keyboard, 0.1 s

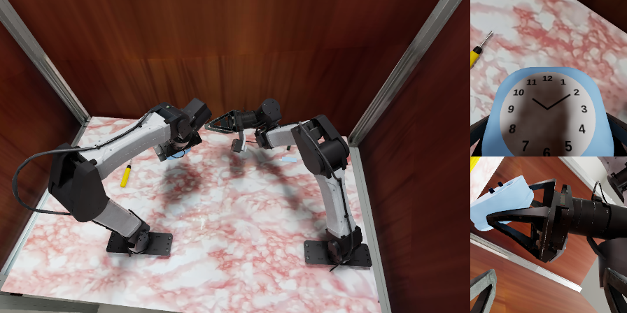R -75 622 517, -95 -11 -29, 26 -78 -56, 98. L -196 680 481, -30 87 40, 84 4 55, 94. Camera 849, 0 84 54, 100 0 0

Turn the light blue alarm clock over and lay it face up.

R> d8 f2 s7 k1 e1 l1 L> d11 f10 s6 i2 e2 j2 x7
